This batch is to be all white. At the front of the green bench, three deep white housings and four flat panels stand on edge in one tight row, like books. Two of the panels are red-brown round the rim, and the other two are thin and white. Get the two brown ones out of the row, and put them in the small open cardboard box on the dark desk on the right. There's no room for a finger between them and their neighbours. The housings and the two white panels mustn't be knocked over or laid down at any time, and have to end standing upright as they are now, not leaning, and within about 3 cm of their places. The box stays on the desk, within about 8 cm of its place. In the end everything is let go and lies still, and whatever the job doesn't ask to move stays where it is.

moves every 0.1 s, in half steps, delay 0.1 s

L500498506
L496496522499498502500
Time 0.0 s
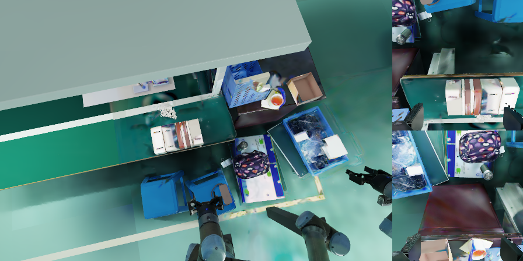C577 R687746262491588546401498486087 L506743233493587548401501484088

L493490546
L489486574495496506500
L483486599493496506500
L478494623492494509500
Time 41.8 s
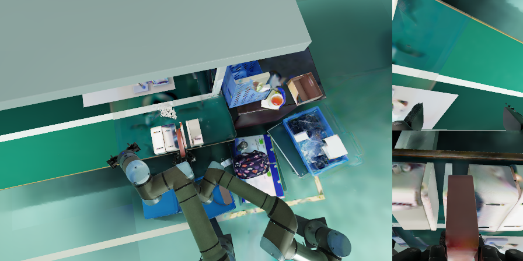C577 R477800291483565575403500478030 L406742282447577535426478436088

R499492498
R499494498
R499494498
hold
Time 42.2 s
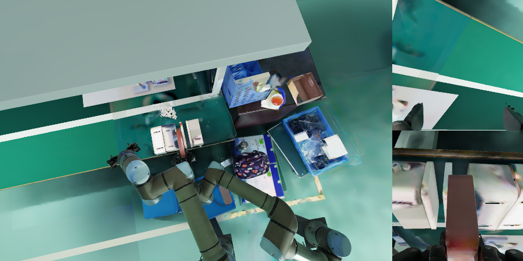C577 R477799291483564575403500478030 L406742282447577535426478436088

hold
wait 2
R509496508
R531480528498500499490
R566458562
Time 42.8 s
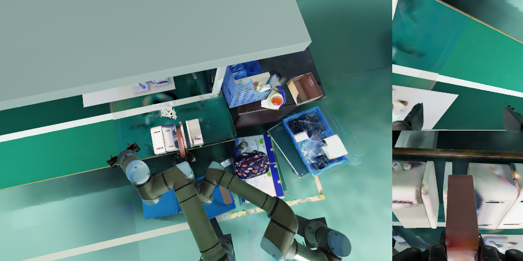C577 R478798291483564575403500478030 L406742282447577535426478436088

R608434591495500497490
R646418607493500498490
R681406611491500498490
R711400606493500498490
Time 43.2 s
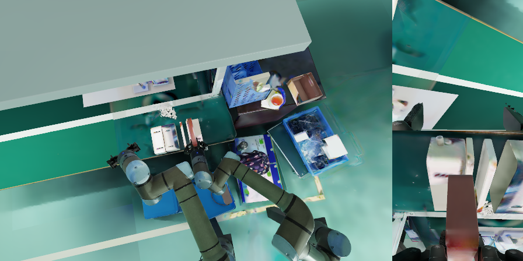C577 R498786307484567572403501478030 L406742282447577535426478436088

R737400590493498498490
R758402567494498500490
R766412540
R764426511498496501490
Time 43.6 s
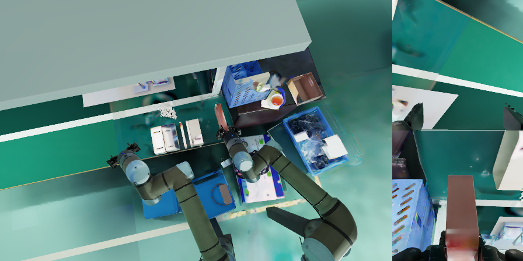C577 R542769322484571569403500477030 L406742282447577535426478436088

R752440484
R734456460
R708472442502498501490
R681486434502496501490
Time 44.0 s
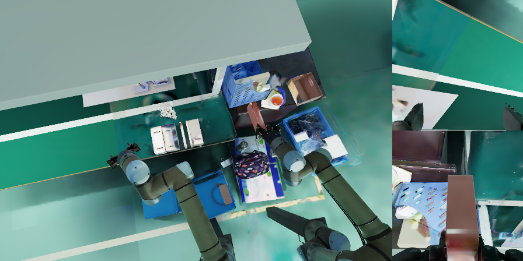C577 R588758318482571568403500475030 L406742282447577535426478436088

R647494433504496501490
R613502439
R579504451504498501490
R547506469
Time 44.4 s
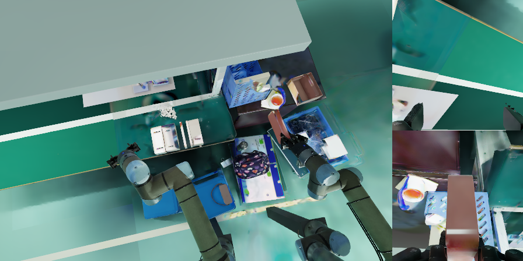C577 R615757305481569569404500473030 L406742282447577535426478436088

R519502488
R504502499
hold
hold
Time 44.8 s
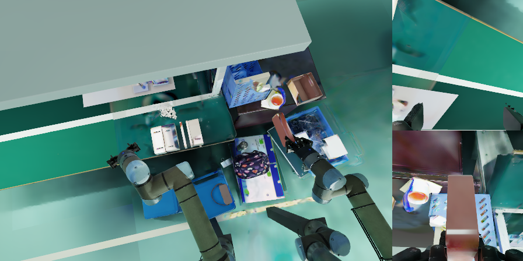C577 R618758304480569570404500473030 L406742282447577535426478436088

hold
R505502515
R515506556498500499490
R536514613495498497490
R560530666494498495490
R590548705495496497490
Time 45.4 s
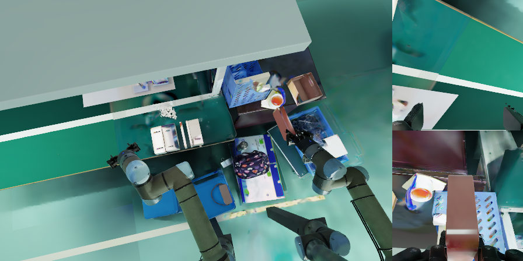C577 R622759317480570569404500472030 L406742282447577535426478436088

R620568729495496497490
R652588737496496499490
R677608729496496499490
R695620707
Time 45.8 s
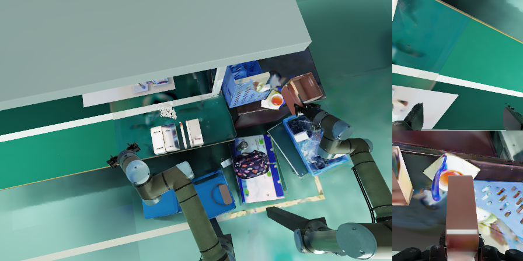C577 R649775363480572566405501469030 L406742282447577535426478436088

R696624674496496501490
R677616633
R645596595
R593562554
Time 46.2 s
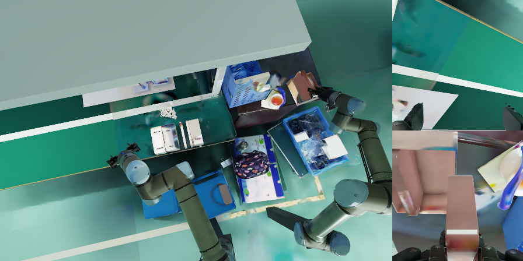C577 R681795390478573564405500468030 L406742282447577535426478436088

R542530523
R510508505
hold
hold
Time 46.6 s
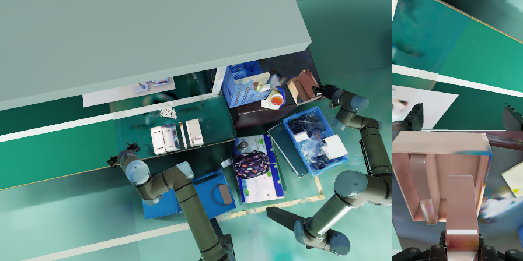C577 R687799393478573564405500468030 L406742282447577535426478436088

hold
R500512500
R500522500
R500530500
R500532500
R499534502
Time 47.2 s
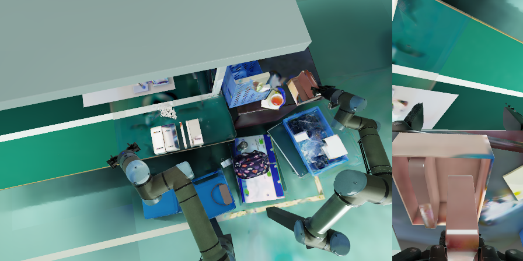C577 R687803394478573564405500468030 L406742282447577535426478436088

R499532504
R497532505
R495530506502500501490
R496530501505500503490
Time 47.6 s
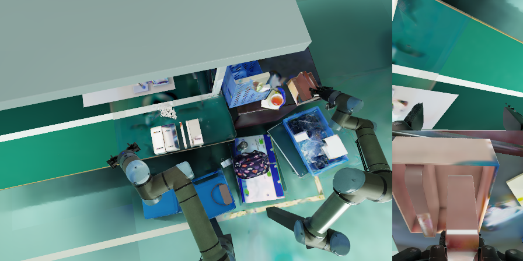C577 R687808395478573565405500468030 L406742282447577535426478436088

R499532496507500504490
R502532493509500503490
R502532493509500502490
R500522494
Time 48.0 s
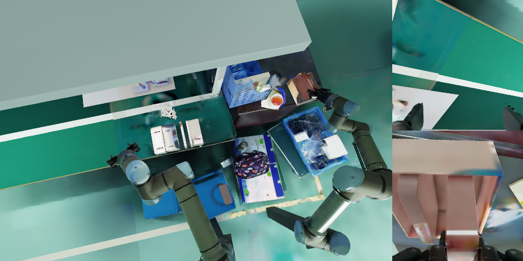C577 R687813394477569568405500468030 L406742282447577535426478436088

R500520494502500501490
R501520496505500503490
R501522496505500503490
R501520496
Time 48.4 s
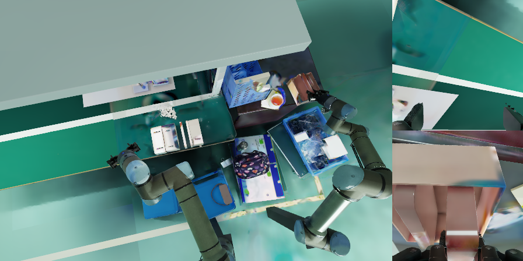C577 R687816393476567570405500467030 L406742282447577535426478436088

R501518496502500501490
R501520498
R501518498
R499516498
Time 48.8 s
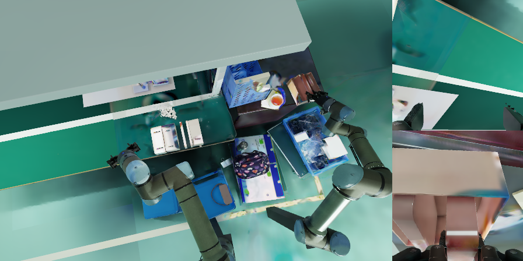C577 R687820393475565572405500467030 L406742282447577535426478436088

R499514498
R499514498
R499512498
R499510498501500502490
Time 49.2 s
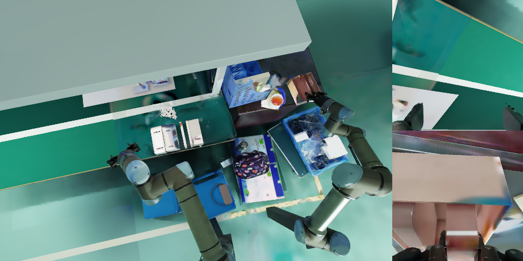C577 R687821393476565572405500467030 L406742282447577535426478436088

R499510498
R499510498
R499510498
R499508498
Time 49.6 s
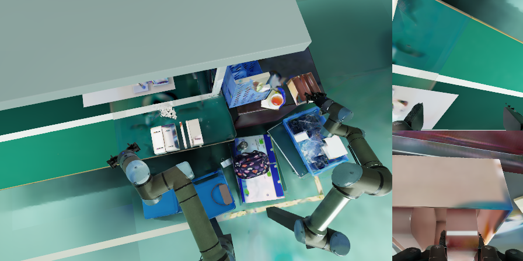C577 R687822393475565572406500467030 L406742282447577535426478436088

R501508498
R501508498
R499510498
R499508498
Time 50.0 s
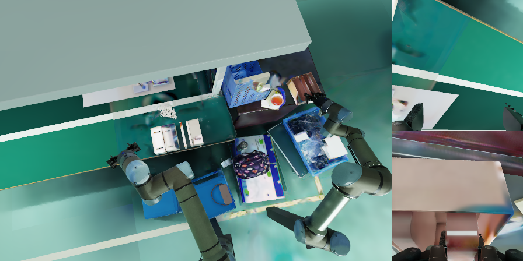C577 R687824393475565572406500467030 L406742282447577535426478436088

R499508498502500499490
R499508498
R499508498
R499508498
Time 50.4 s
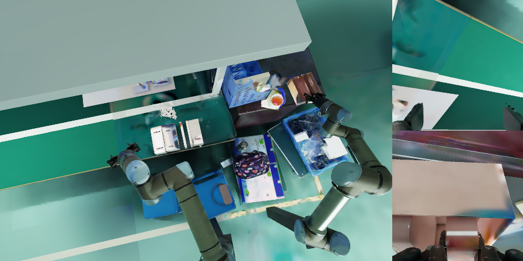C577 R687825393475564573406500467030 L406742282447577535426478436088

R499508498
R499506498
hold
hold
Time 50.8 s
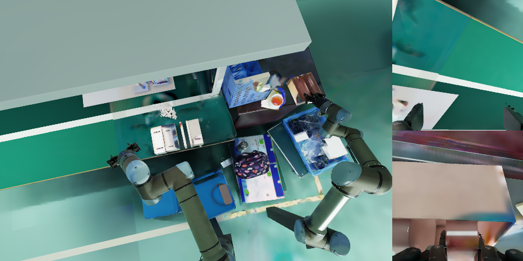C577 R687825393475564573406500467030 L406742282447577535426478436088

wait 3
R500502500501500502520
R500502500501500502520
R500502500500500500520
R500502500500500500514
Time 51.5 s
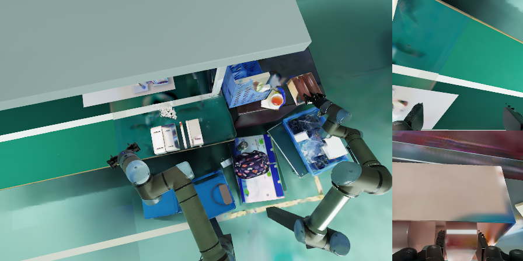C577 R687826392475564573406500467042 L406742282447577535426478436088

R502492493
R501480489
R506470484
R508466483
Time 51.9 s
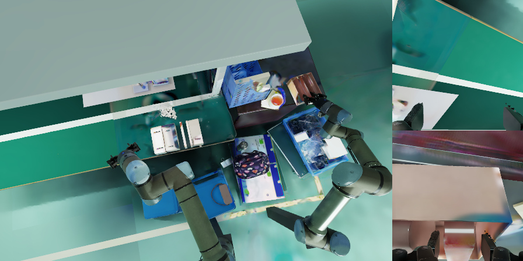C577 R687824391475564573406500467050 L406742282447577535426478436088

R508468483
R505478490
R505478490
R505476488
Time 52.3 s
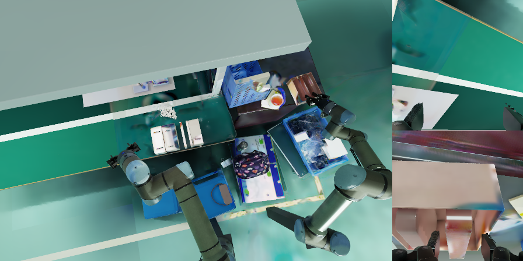C577 R688820388475564573406500467050 L406742282447577535426478436088

R508468483
R506470484
R508470483
R503480491
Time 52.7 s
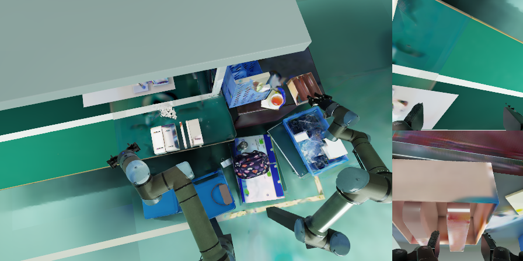C577 R689815385475564573406500467050 L406742282447577535426478436088

R503488497
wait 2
R502496499
R502496499
hold
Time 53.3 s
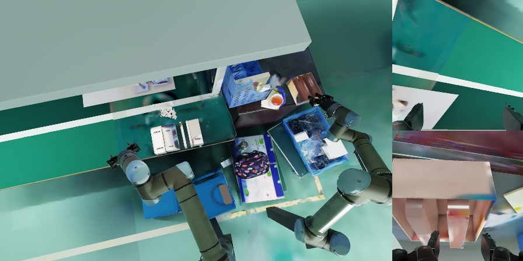C577 R689814385475564573406500467050 L406742282447577535426478436088

hold
hold
hold
hold
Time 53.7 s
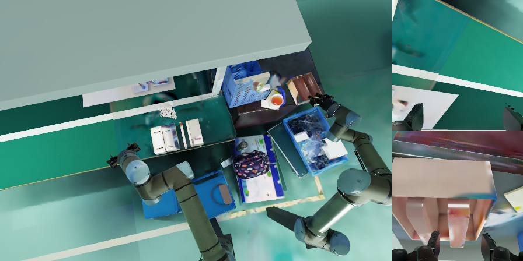C577 R690813385475564573406500467050 L406742282447577535426478436088

hold
hold
hold
hold
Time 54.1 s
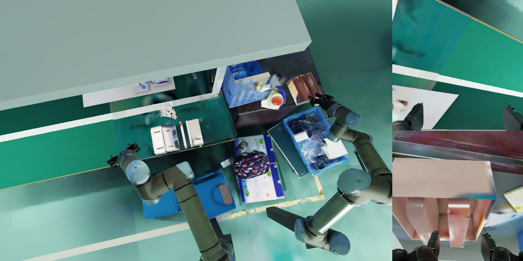C577 R690813385475564573406500467050 L406742282447577535426478436088

hold
hold
hold
hold
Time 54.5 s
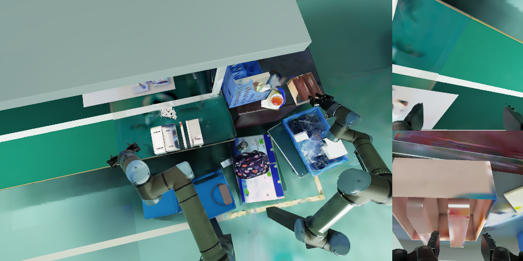C577 R690813385475564573406500467050 L406742282447577535426478436088

done
